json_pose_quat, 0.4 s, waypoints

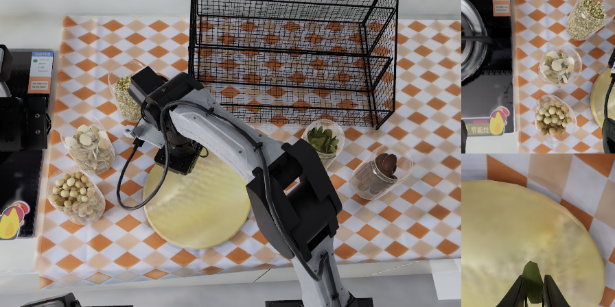R 306 29 58, -3 -3 -100, 91 -41 -2, 15. L 275 270 299, 44 -2 -90, -1 -100 2, 97. Camera -2 6 878, 37 -8 -93, -3 -100 7
{"right": {"position": [0.306, 0.029, 0.058], "rotation": [0.004, 0.840, 0.542, -0.022], "gripper": 0.015}, "left": {"position": [0.275, 0.270, 0.299], "rotation": [0.013, 0.974, 0.000, 0.227], "gripper": 0.097}}

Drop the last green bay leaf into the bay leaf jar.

{"right": {"position": [0.320, -0.121, 0.179], "rotation": [0.012, 0.843, 0.538, 0.006], "gripper": 0.009}, "left": {"rotation": [0.012, 0.974, 0.000, 0.227], "gripper": 0.098}}
